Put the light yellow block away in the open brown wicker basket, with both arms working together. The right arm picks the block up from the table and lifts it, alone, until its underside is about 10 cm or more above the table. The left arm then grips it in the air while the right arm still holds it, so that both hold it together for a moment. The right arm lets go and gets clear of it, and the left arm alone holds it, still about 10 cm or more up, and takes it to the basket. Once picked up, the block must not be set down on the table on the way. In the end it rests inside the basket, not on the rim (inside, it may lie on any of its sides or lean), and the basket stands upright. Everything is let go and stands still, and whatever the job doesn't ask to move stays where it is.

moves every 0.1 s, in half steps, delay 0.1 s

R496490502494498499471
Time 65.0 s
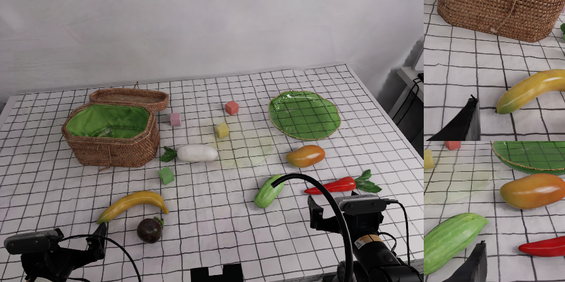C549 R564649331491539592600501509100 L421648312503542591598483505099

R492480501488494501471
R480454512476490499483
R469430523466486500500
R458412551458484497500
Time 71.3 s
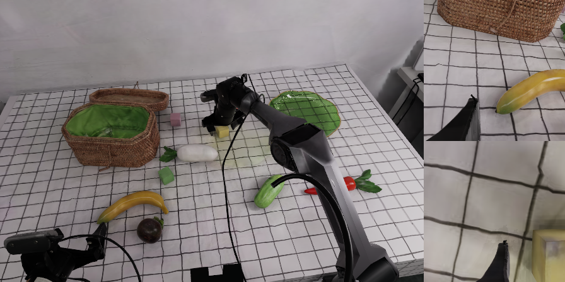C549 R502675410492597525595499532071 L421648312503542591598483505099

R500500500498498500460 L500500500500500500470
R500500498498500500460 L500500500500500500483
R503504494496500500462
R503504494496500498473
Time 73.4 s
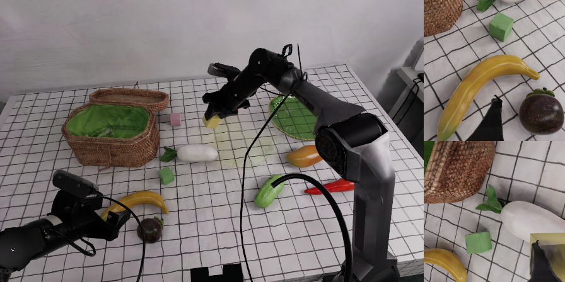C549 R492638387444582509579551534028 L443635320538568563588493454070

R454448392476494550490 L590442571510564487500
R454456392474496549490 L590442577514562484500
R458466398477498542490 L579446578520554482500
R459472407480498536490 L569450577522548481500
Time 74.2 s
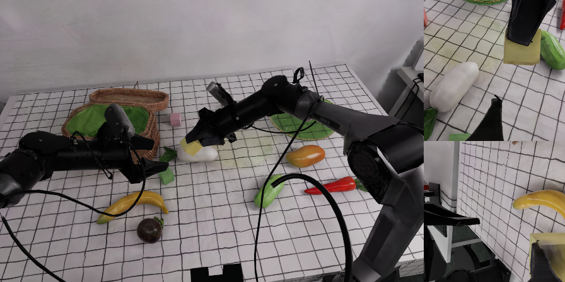C549 R481629356417554487551584519028 L465622344574553541551496414070

R492492483 L513488512505508493500
R495494491 L508492503503504494500
R496494496 L506494501
R498496496 L504496498
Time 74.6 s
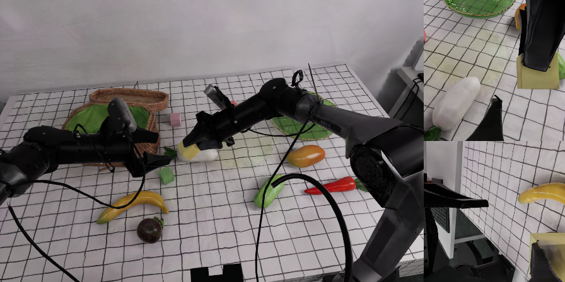C549 R480628354417553486551584519028 L467620347577549540547498412070

R498494496 L504498498
R498494496 L504498498
R498496498 L504498498
hold
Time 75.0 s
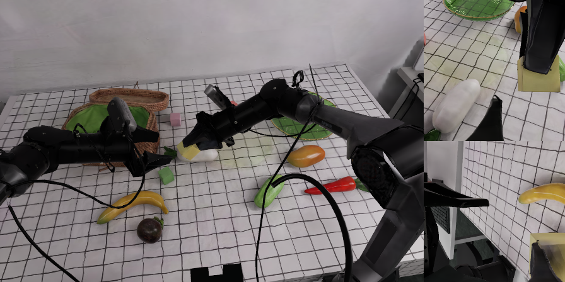C549 R480628353416553487550584520028 L467620347578549540547498412070

hold
hold
hold
L519516508498502500500
L534528516
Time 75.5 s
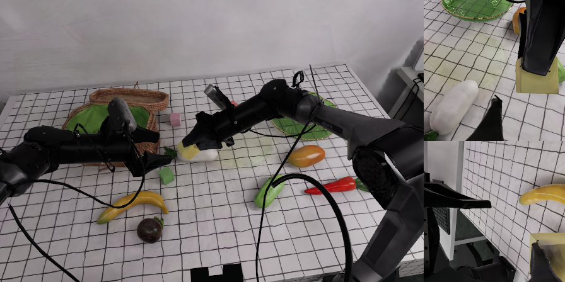C549 R479628353416553487550584520028 L468620347578548540547497412070

L542534521
L530522518
L526518515
L525516513502500502500
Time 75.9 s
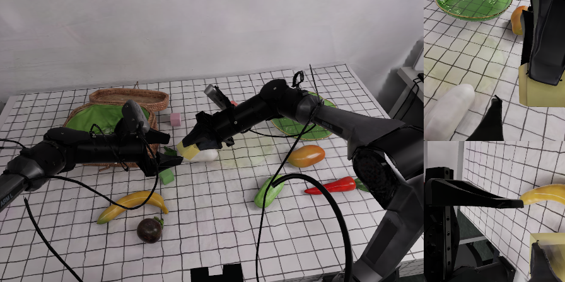C549 R479628353416553487550584520028 L473624349579548538546496411070

L525516511
L521514511
L519508512
L517506512
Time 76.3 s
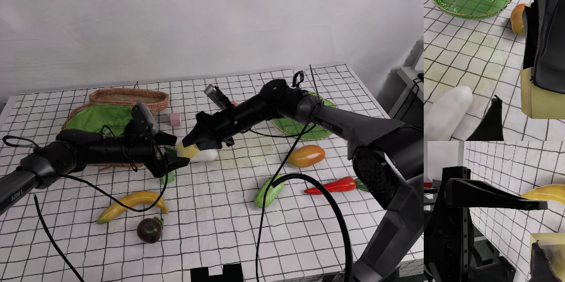C549 R479628353416553487550584520028 L476627351579549537545495411070

L517506510
L517506510
L515504510502500502500
L509500507
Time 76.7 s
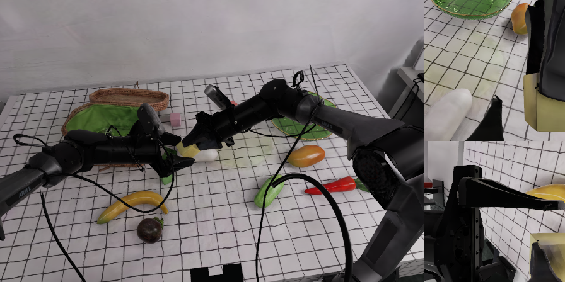C549 R479628353416553487550584520028 L479629352579549537545495411070

L505498505
L504498502
L504498502
L504498502
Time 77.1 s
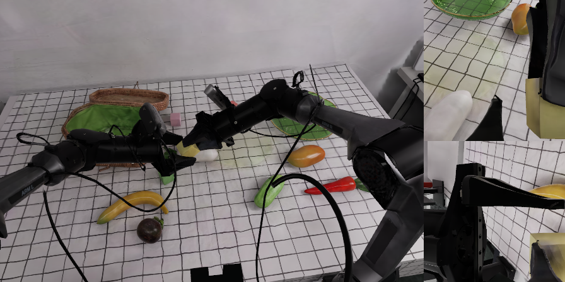C549 R479628353416553487550584520028 L479629352579549537545496411070

hold
hold
hold
hold
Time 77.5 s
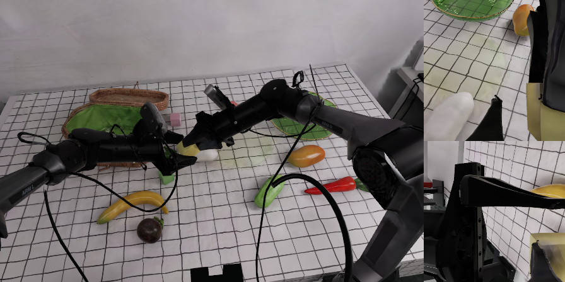C549 R479628353416553487550584520028 L480629353578549538545496411070

L500502500500502500460
L500500500500502500460
L500500498500502500460
L500500498500500500464
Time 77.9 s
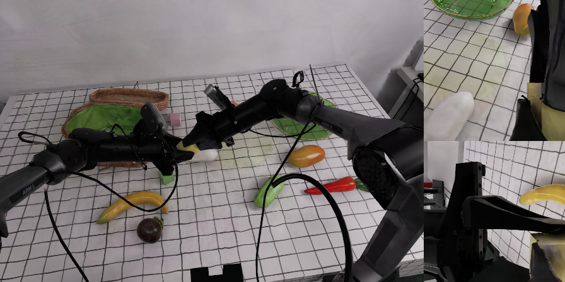C549 R479628354416553488550584520028 L480629353578549538545497411032

L498500498500500500473
L498500500500500500473
L498500500500500500473
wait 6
R500500498500498500531
R500500498500498500531
